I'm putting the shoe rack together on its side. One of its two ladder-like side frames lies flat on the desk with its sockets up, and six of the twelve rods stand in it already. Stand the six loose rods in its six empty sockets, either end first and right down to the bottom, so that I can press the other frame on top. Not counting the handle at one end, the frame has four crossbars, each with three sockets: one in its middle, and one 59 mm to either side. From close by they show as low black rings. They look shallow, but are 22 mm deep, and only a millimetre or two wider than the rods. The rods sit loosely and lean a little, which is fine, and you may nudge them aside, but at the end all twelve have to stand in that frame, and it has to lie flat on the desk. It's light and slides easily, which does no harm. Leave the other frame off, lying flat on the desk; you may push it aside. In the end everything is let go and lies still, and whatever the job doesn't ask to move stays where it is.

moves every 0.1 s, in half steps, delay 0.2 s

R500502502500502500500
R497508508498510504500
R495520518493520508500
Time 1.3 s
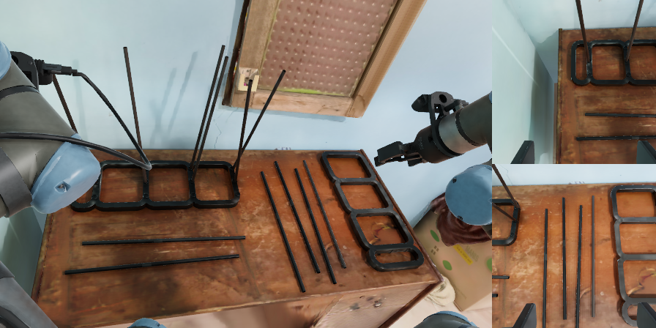C544 R614628398490589545598502519088 L435623363489587548598502519088

R494532528491530511500
R493542536489538513500
R493550542489546515500
R493558546487552517500
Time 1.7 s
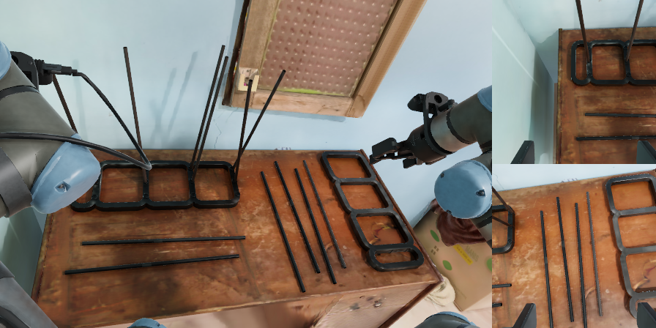C544 R613633402492590542600508503088 L435623363489587548598502519088

R493564546485558519500
R495568546485562519500
R497572546485564519500
R499576544485562517500
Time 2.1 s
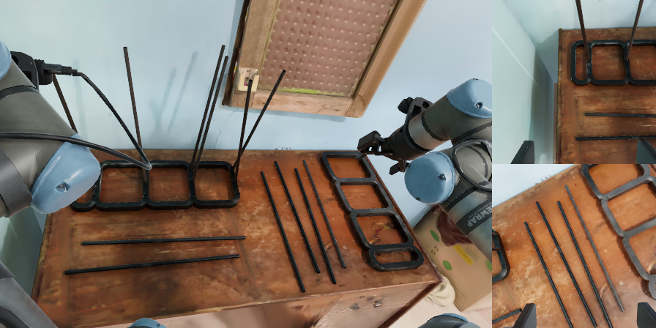C544 R612644410495593536593518467088 L435623363489587548598502519088

R501576540485562517500
R501572534487558515500
R504568530489554513500
R504560524491546509500
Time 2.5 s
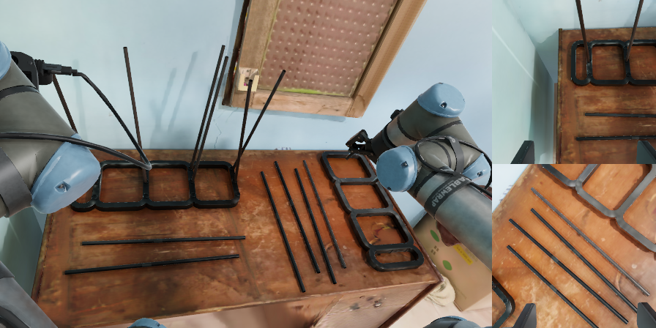C544 R612657418498596529571522433088 L435623363489587548598502519088

R505552520491540507500
R503538514494530506500
R503526510496520504500
R500510504498508502500
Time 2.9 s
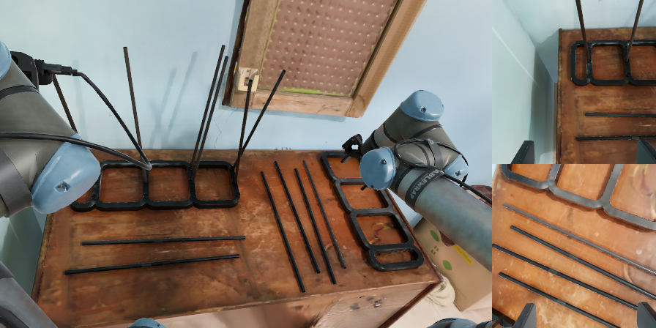C544 R613667422500597524550521416088 L435623363489587548598502519088

hold
hold
hold
hold
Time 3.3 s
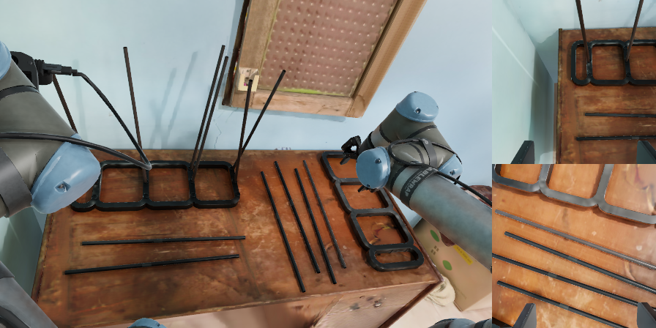C544 R613668422500597523547520414088 L435623363489587548598502519088

R502504502500502500500
R502514504498510502500
R503528508498522504500
R505542512494534506500
R507554517493542508500
R509566519489550509500
R509576519489556509500
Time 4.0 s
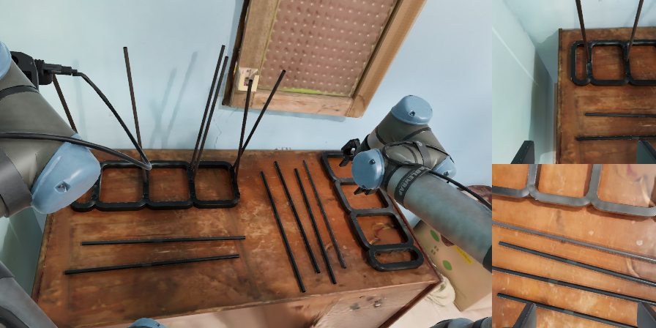C544 R613675424501598520530519406088 L435623363489587548598502519088

R511584517489562509500
R513588515489564507500
R515590511489566507500
R518590507488566505500
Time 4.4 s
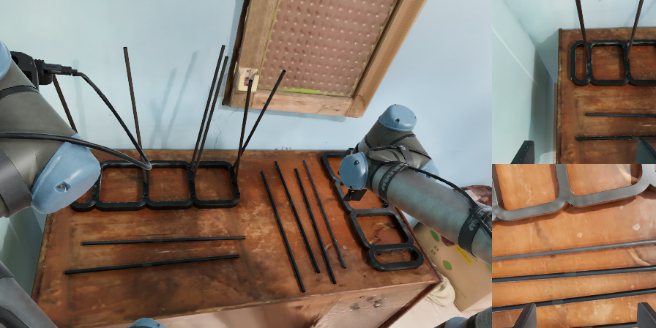C544 R615689428501599513492513401088 L435623363489587548598502519088

R518588505490564505500
R518584503490562503500
R516578499492556503500
R514568497492550501500
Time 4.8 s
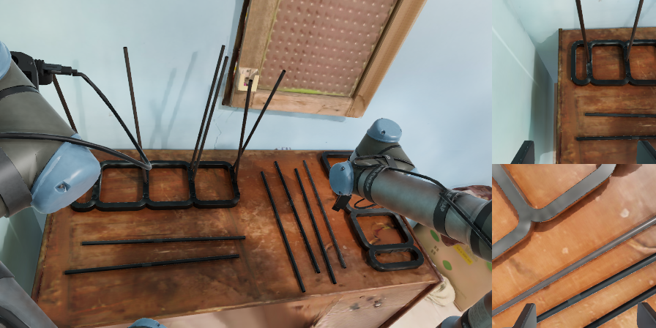C544 R618705429502600506453506412088 L435623363489587548598502519088

R512558497494542502500
R508542497494532502500
R506528496496520500500
R502512498498508500500
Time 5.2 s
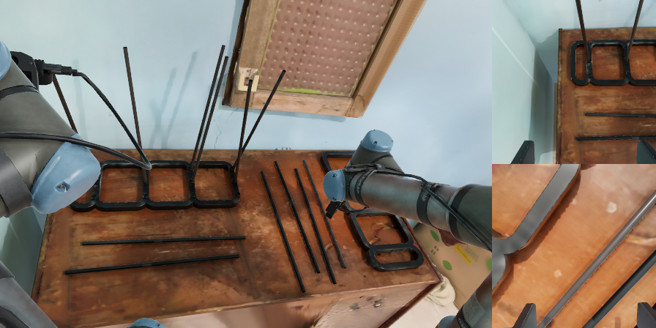C544 R620716429502600501431502428088 L435623363489587548598502519088

hold
hold
hold
hold
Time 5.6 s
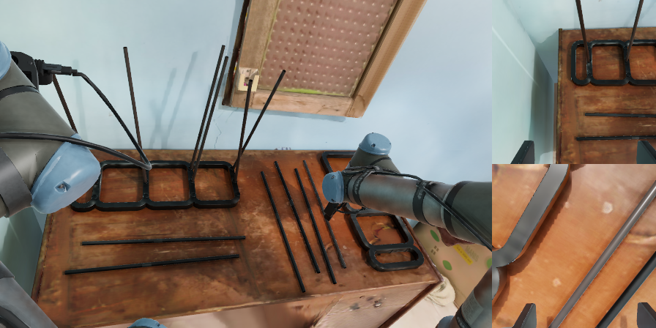C544 R621717428502600500428501431088 L435623363489587548598502519088

R500506500500514500460 L500500500497516508460
R500512500500528500460 L500500500497530516460
R500518500500538502460 L500500500494542524460
R500518500502538502465 L500500500494542524475
R500518500502540502480 L500500500494542524490
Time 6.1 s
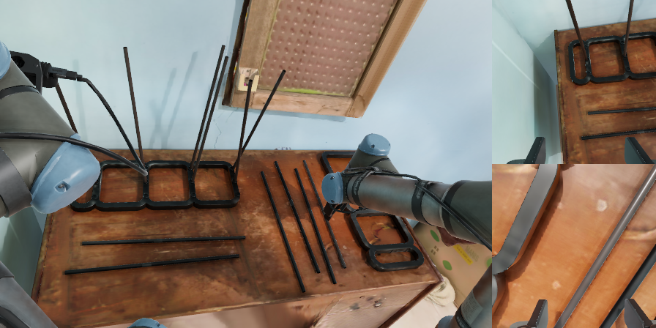C544 R621719429502600499419501441054 L435622363489587548599510504056

R500516498500540500490 L500502500494542522500
R500516500500540500500 L500500500496542522500
R500516500500538500500 L500500500494542522500
R500518500500540500500 L500500500494540524500
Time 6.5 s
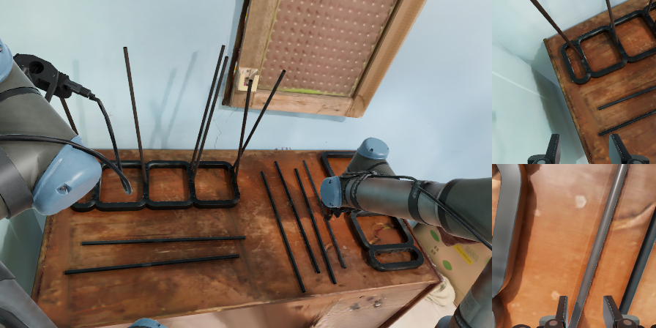C544 R621722428501600500407500463035 L435622363489587548594524477046

R500518500500538500500 L500500502494540524500
R500518500500526500500 L500500502496542524500
R500516500500510500500 L500502500494542522500
R500518500 L500500500494542522500
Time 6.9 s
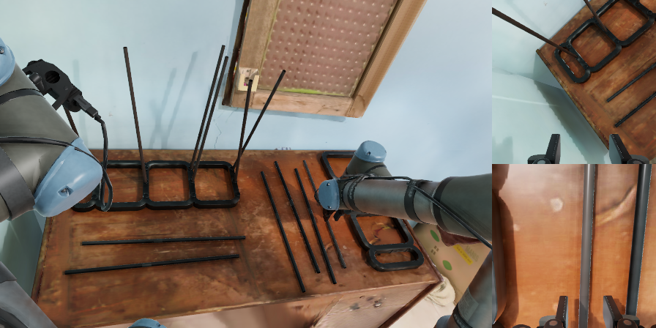C544 R621725429500600500401500485035 L435622363489587548581536453046

R500520500 L500500500494542524500
R500520500 L500500500494542524500
R500518498 L500500500496542524500
R500512498 L500500500494542522500
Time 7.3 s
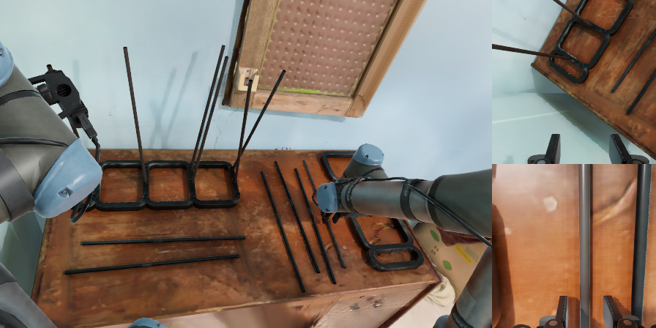C544 R621728429500600500401500485035 L435623363489587548559544433046

R500508500 L500500500494542522500
L500500500494540522500
L500500500496540524500
R500500500502500500466 L500500500496542524500
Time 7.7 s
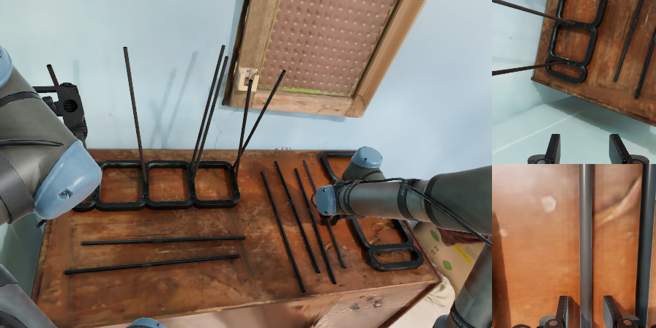C544 R621730428500600500401500485035 L435623363489587547537548420046

R500500500502500500466 L500500500494542524500
R500500500500500500468 L500500500494542522500
R500500500500500500484 L500500500494542522500
R500500500500500500492 L500498500494542524500
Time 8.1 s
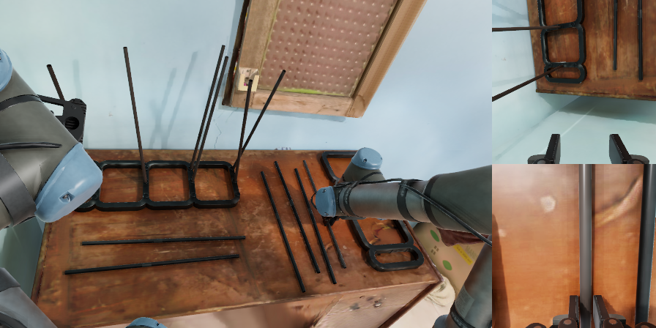C544 R621730428500600500401500485009 L435623363489587548504548413046

R500502500500500500492 L500498500494542524500
R500494500500500500492 L500498500494542524500
R500490500 L500498500496542522500
R500480500 L500498500496540524500
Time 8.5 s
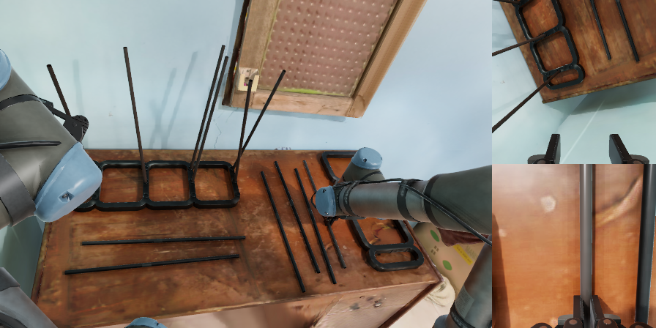C544 R621730428500600500401500485009 L435623363489587548473543414046

R500476500 L500498500496540524500
R500468498 L500502500494542524500
R502468494 L500502500494542522500
R501466492506496502492 L500500500494542522500
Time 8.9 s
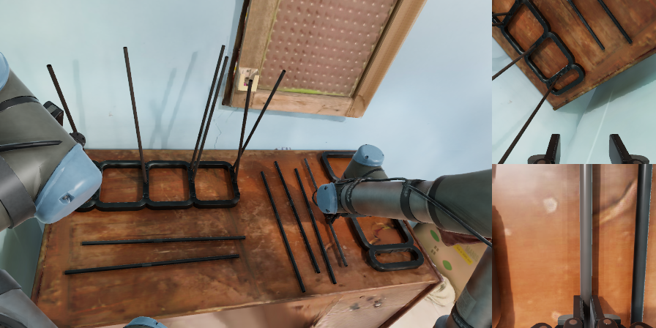C544 R621726428500600500401500485009 L435622363488587548446535423046

R501468492512492505492 L500500502494542522500
R501470490517488509492 L500498500494542524500
R503470490519488509492 L500500500494542524500
R503470490519486509492 L500498500494540524500
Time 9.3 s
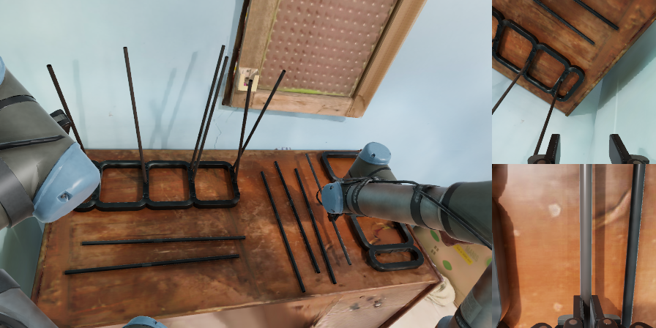C544 R621721427498600506402499481009 L435623363489587548424523440046

R503468488520486507492 L500498500494542522500
R503470488520486507492 L500498500494542522500
R503470486519488509492 L500498500494542522500
R501470488519488509492 L500500502494540524500
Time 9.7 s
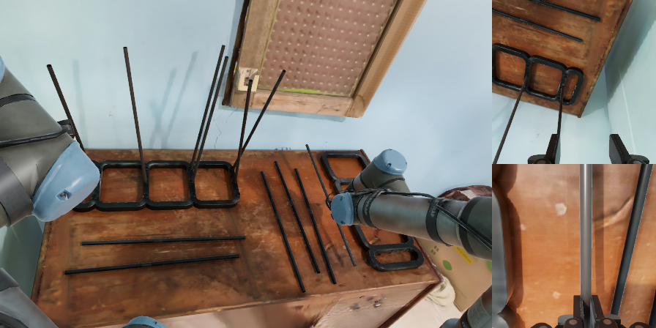C544 R621715425491598517404496472009 L435623363489587548408509462046

R501470486519488509492 L500500502494542524500
R501470486520486507492 L500488502497528516500
R503472486520486507492 L500476500500512506500
R503480492514492505492 L500476500
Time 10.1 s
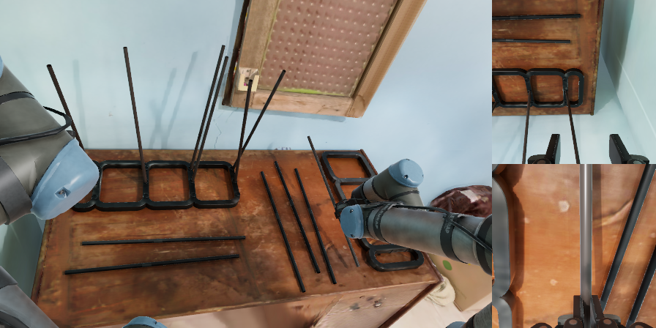C544 R621710422484595528407495464009 L435622363489587547401495486046

R503482490514492507492 L500478500
R501478488516490507492 L500476500
R503470484519486509492 L500466500
R501470484520486507492 L500466500
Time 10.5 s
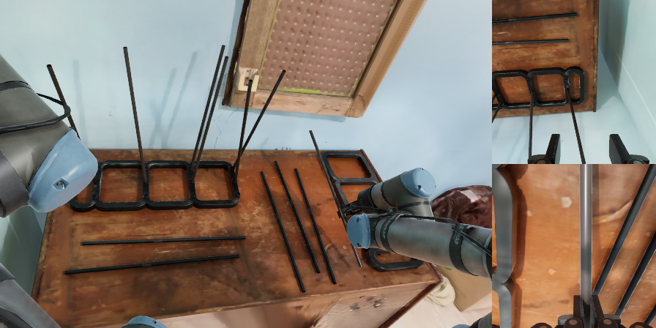C544 R622706420478591536410495458009 L435618363489587548401495485046

R503470484519486509492 L498466500
R501472484521486510492 L498466500
R503470484521488510492 L498466502
R503472484520488507492 L500466502
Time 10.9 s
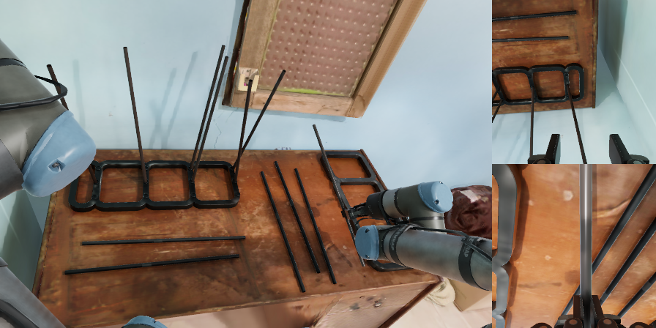C544 R622701418470584544414496449009 L435612363489587548401495485046

R503480488512492505492 L500478502
R503482490512492505492 L500478500
R501478486516490507492 L500476500
R503482488514492505492 L500478500
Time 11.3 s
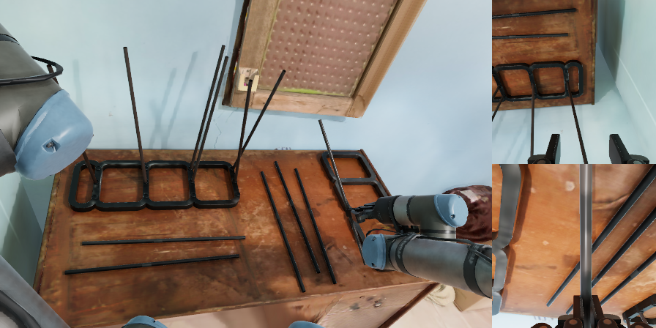C544 R622697416464579550417497444009 L435607363489587548401495485046

R501482488512492505492 L500478500
R501480488514490505492 L500476500
R501482488512492505492 L500478500
R502492494506496502492 L500492500
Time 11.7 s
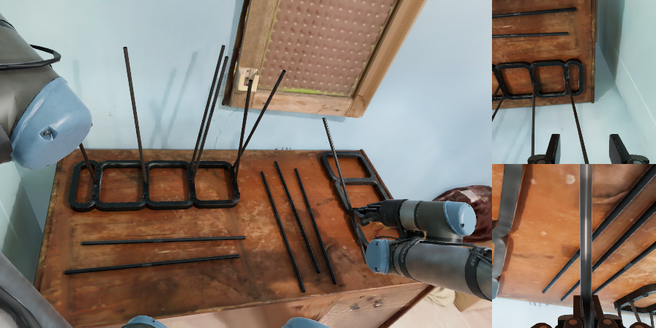C544 R623693413458573554421500439009 L435603363489587548401495485046

hold
hold
hold
hold
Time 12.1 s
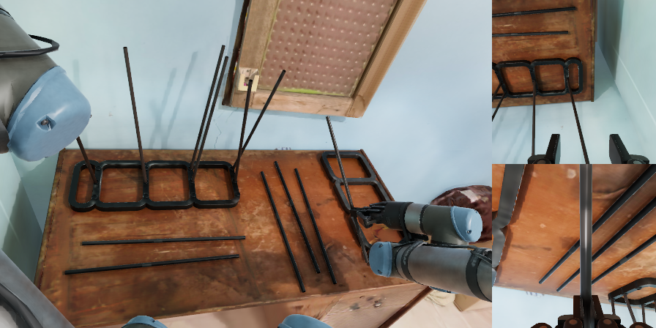C544 R623692413456571555422500438009 L435602363489587548401495485046

R494498504
R479496514504498500492
R456490529508494503492
R431482541514490503492
R406476547518486505492
R382472549520484507492
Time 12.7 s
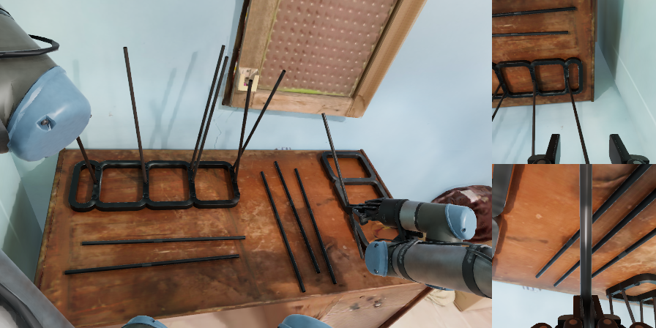C544 R616691417453568557424502435009 L435602363489587548401495485046

R358468548521482512492
R339464540523480516492
R322460527525478518492
R311460508524476522492
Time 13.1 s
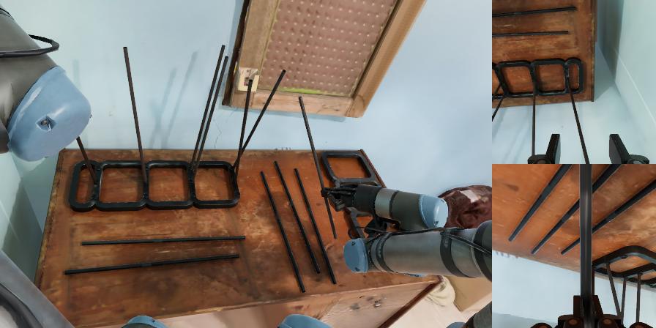C544 R596686424445559559430506429009 L435602363489587548401495485046

R302458487524476526492
R304460465522474530492
R307460446518472531492
R321462427516472533492
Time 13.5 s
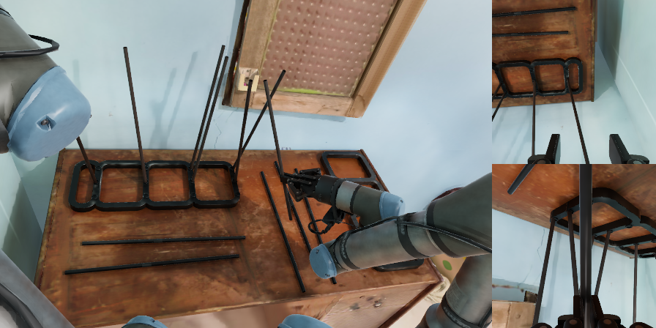C544 R557677424427537557442509419009 L435602363489587548401495485046

R336466414512474533492
R358470407508474533492
R379474407506476529492
R402480413504478526492
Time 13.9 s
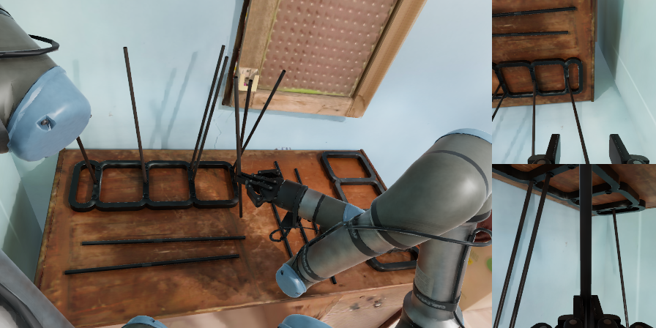C544 R526671410412516545455505411009 L435602363489587548401495485046

R424484422502482522492
R446490440501486518492
R469492462499492510492
R487498483
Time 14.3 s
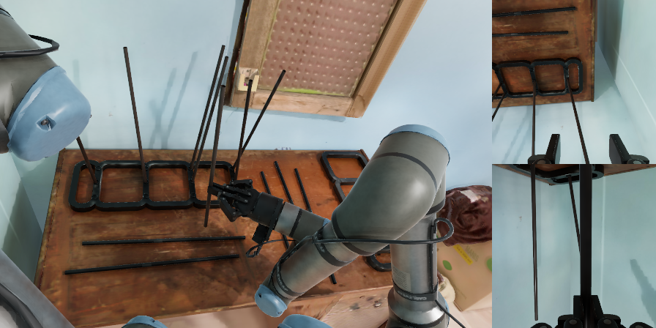C544 R511667396406502534466501406009 L435602363489587548401495485046

R498498496
hold
hold
hold
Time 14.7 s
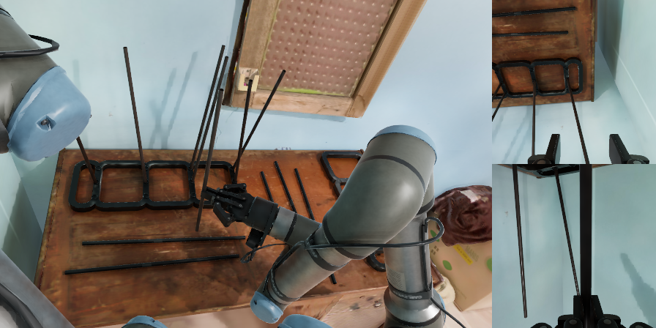C544 R509667393406500533467500406009 L435602363489587548401495486046

L506496506500504500500
L526490522498512500500
L555480544498524498500
L587474565496536498500
L617468577496546498500
L644468583494554498500
L667468578494558498500
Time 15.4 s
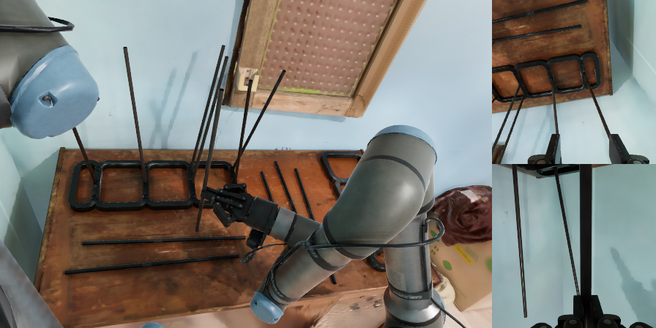C544 R509667393406500533467500406009 L449598374499588547400496506046

L679472571494558498500
L686476558494558500500
L681482543494552500500
L665486526494546500500
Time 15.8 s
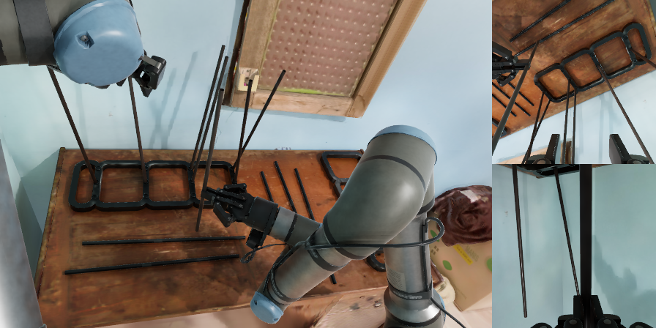C544 R509667393406500533467500406009 L480592387517590541409499541046

L631492514496534500500
L584494506498522500500
L538498503500510500500
L508498501
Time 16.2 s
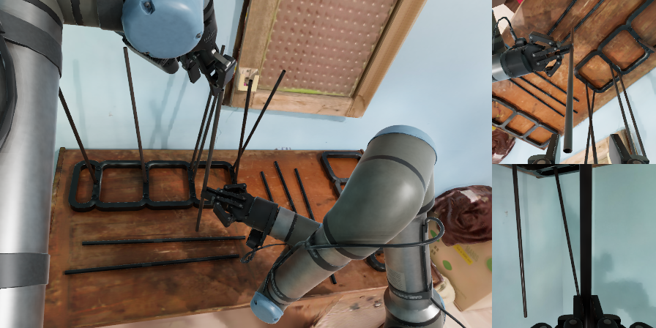C544 R509667393406500533467500406009 L506591390526591533421500562046

hold
hold
hold
hold
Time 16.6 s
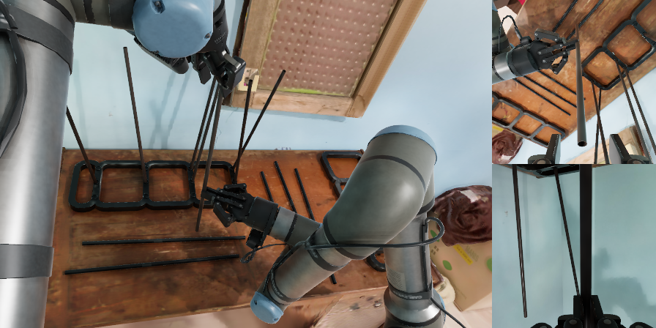C544 R509667393406500533467500406009 L507591390527591533422500563046

L507524511
L522574526
L530596530
L521564518
L508518505
hold
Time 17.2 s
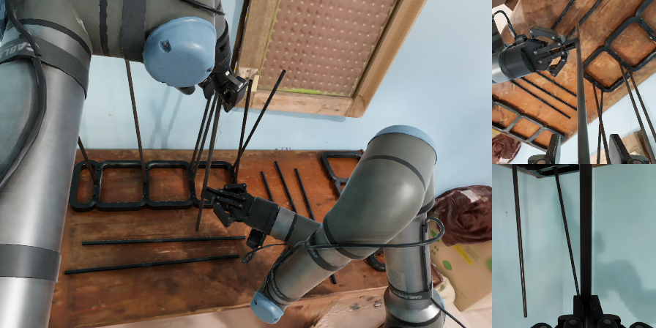C544 R509667393406500533467500406009 L510603395527591533422500563046

hold
hold
L500500500500500500460
L500500500500500500460
L500500500500500500460
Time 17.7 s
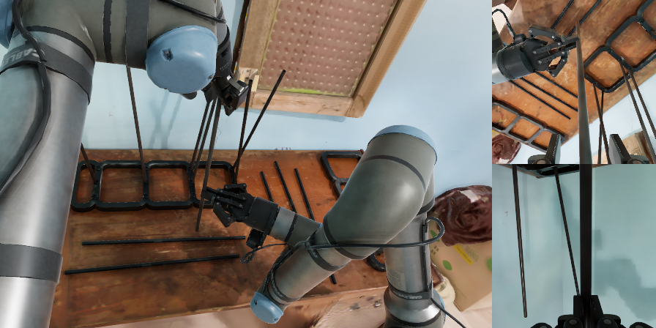C544 R509667393406500533467500406009 L510603395527591533422500563045

L500500500500500500470
L500500500500500500485
L500500500500500500490
L500500500500500500490
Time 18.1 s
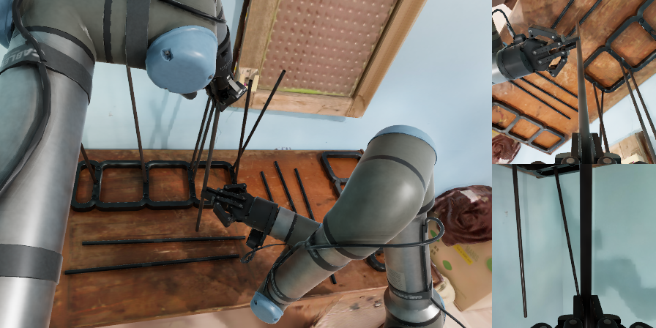C544 R509667393406500533467500406009 L510603395527591533422500563010

L500500500500500500490
R500500500500500500540
R500500500500500500540
R500500500500500500540
R500500500500500500540
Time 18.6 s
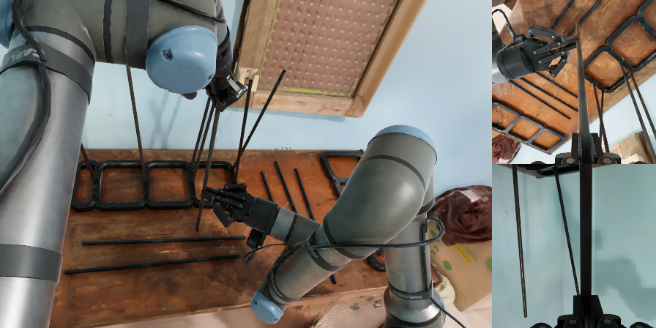C544 R509667393406500533467500406022 L510603395527591533422500563010

R500500500500500500532
R500500500500500500519
R500500500500500500507
hold
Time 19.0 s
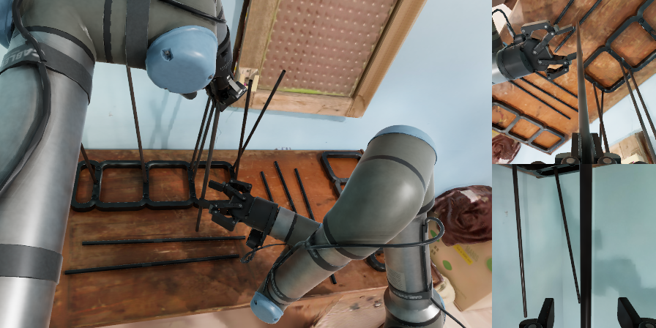C544 R509667393406500533467500406067 L510603395527591533422500563010

hold
L493498510
L471494540498502502490
L438488584498504502490
L401488623498506502490
L365494648500508500490
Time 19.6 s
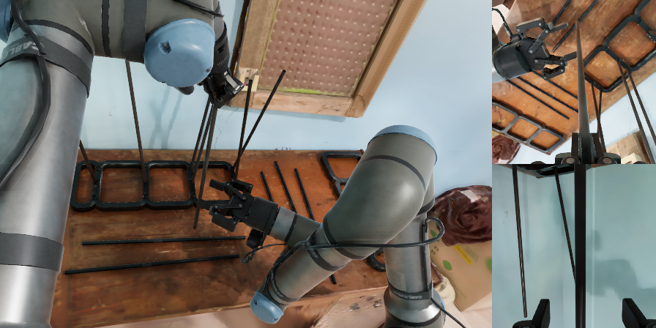C544 R509667393406500533467500406067 L506602401526591532423500564010

L331504664500510500490
L303516664500512500490
L286530653500510500490
L278544632502510498490
